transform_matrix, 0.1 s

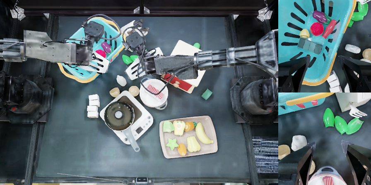R 127 24 101, 42 35 -84, 61 -79 -3, 46. L 104 177 154, 34 -4 -94, -35 -93 -9, 58. Camera -187 16 799, 27 -1 -96, 0 -100 1
right matrix: 0.677 0.607 0.416 0.127 0.496 -0.794 0.351 0.024 0.544 -0.031 -0.839 0.101; gripper: 0.046
left matrix: 0.870 -0.354 0.343 0.104 -0.362 -0.931 -0.043 0.177 0.335 -0.087 -0.938 0.154; gripper: 0.058

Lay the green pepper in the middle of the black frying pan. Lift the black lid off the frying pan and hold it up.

right matrix: 0.731 0.511 0.453 0.129 0.435 -0.860 0.268 0.031 0.526 0.001 -0.850 0.108; gripper: 0.044
left matrix: 0.944 -0.208 0.257 0.067 -0.210 -0.977 -0.020 0.169 0.256 -0.035 -0.966 0.159; gripper: 0.053
